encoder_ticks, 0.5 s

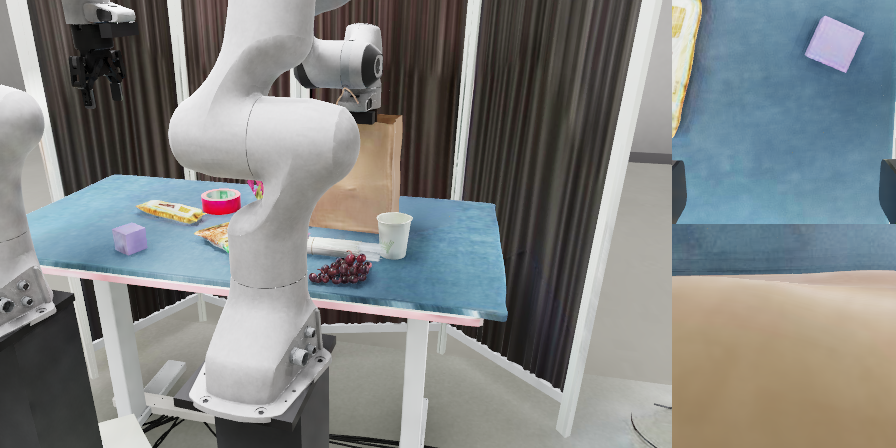R joints 1 17 0 -121 0 137 136, 572 -246 132, -2 0 -100, 2 100 0, 72. L joints 1 -41 1 -153 -1 113 45, 334 256 314, 2 -2 -100, -100 -4 -2, 85. Camera -652 -537 504, 89 26 -37, 28 -96 0
2057,2240,2043,670,2049,3604,3601,72,2058,1578,2056,307,2039,3333,2556,85

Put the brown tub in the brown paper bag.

2053,2257,2044,659,2053,3645,3592,32,2058,1578,2056,307,2039,3333,2556,85
